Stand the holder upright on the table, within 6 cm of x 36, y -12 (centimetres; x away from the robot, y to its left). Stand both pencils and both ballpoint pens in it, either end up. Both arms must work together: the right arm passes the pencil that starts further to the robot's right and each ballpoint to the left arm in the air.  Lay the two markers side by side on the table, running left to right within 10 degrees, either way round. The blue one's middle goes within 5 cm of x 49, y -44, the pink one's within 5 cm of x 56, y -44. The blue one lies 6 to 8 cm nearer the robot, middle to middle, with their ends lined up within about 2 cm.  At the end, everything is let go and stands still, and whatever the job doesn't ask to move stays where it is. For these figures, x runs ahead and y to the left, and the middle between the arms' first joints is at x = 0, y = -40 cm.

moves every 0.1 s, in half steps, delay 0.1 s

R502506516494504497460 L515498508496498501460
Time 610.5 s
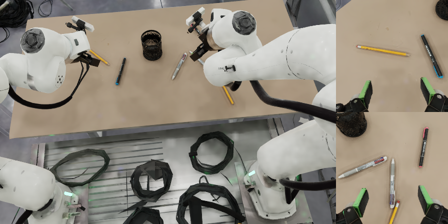C563 R527724429476586545570483569080e590614314 L419724418513586549589512457080e386614291

R501514531488506496460 L528494514492494501460
R502520553483508493462 L546490527486492502463
R501522561481510493471 L552490532484490502471
R503522563479512493480 L555490535484490502479
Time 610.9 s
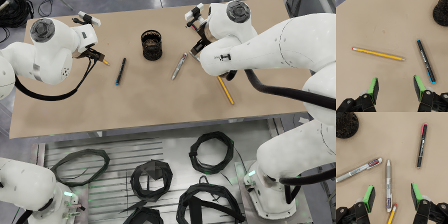C563 R528727436481590538573487567056e586614322 L425722421511589543591509460056e389614295

R501522563479512493489 L556490533483490504487
R503524561479510491500 L554490530483490504500
R505522563479510491500 L554486532483490504500
R503522563479512493500 L554488532484490502500
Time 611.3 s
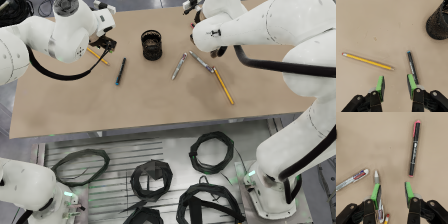C563 R529732448489596525578493562040e581617338 L437721428506594533594506466039e392615305

R503522563479512493500 L554488532482490501500
R501524561479512493500 L558488533482490501500
R501524561479510491500 L558488533483490504500
R501524561479510491500 L556492533483490504500
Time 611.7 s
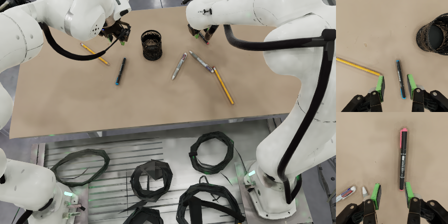C563 R530738460496599511583498556040e576624353 L448718434504598521596502472039e396618318

R503526561479512493500 L556494531484490502500
R502514539488506496500 L533496521490494500500
R500500514 L530502517490494500500
R499492494 L530504513490492502500
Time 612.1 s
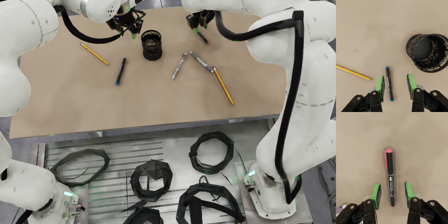C563 R530743470500600499586500551040e572633366 L457718439502599512598501478039e400624330

R501494496 L539506520488494502500
L524504516494498501500
L513502510496498501500
L512502504496496501500
